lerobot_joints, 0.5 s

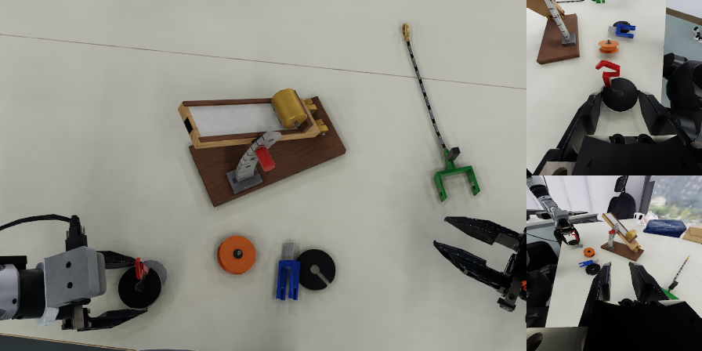R joints -22 -87 64 14 87 -48 66, 229 -194 112, 39 91 -17, 92 -39 0, 24. L joints -63 93 -126 -14 -42 -41 -11, 150 136 28, 25 -78 -58, -96 -29 -1, 49. Camera 59 -22 681, 35 4 -94, 12 -99 0
{"right_j1.pos": -22.1, "right_j2.pos": -86.8, "right_j3.pos": 64.0, "right_j4.pos": 13.8, "right_j5.pos": 86.9, "right_j6.pos": -47.9, "right_j7.pos": 66.3, "right_grip.pos": 31, "left_j1.pos": -63.3, "left_j2.pos": 92.6, "left_j3.pos": -125.7, "left_j4.pos": -14.1, "left_j5.pos": -41.9, "left_j6.pos": -40.9, "left_j7.pos": -11.5, "left_grip.pos": 61}

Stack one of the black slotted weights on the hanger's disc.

{"right_j1.pos": -22.1, "right_j2.pos": -86.8, "right_j3.pos": 64.0, "right_j4.pos": 13.8, "right_j5.pos": 86.9, "right_j6.pos": -47.9, "right_j7.pos": 66.3, "right_grip.pos": 32, "left_j1.pos": -65.4, "left_j2.pos": 89.9, "left_j3.pos": -124.4, "left_j4.pos": -12.4, "left_j5.pos": -45.7, "left_j6.pos": -38.9, "left_j7.pos": -13.4, "left_grip.pos": 48}
